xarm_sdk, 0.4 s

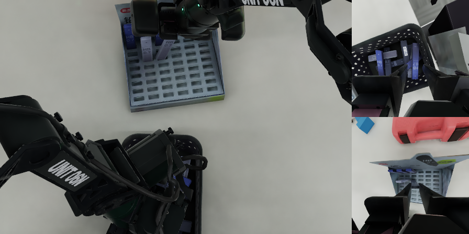R 460 -28 127, 32 29 -90, 13 -96 -26, 17. L 137 27 70, -7 -22 -97, -92 39 -2, 32. Camera -13 -13 838, 40 -2 -92, -2 -100 1
right.set_servo_cartesian([459.9, -27.9, 126.8, -164.1, -20.0, 2.3])
right.set_gripper_position(185)
left.set_servo_cartesian([137.3, 26.7, 69.9, -178.6, -13.5, -113.5])
left.set_gripper_position(336)

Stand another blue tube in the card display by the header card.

right.set_servo_cartesian([460.9, -28.5, 122.4, -164.2, -20.0, 1.9])
right.set_gripper_position(0)
left.set_servo_cartesian([137.3, 25.6, 51.0, -174.9, -17.0, -114.6])
left.set_gripper_position(346)
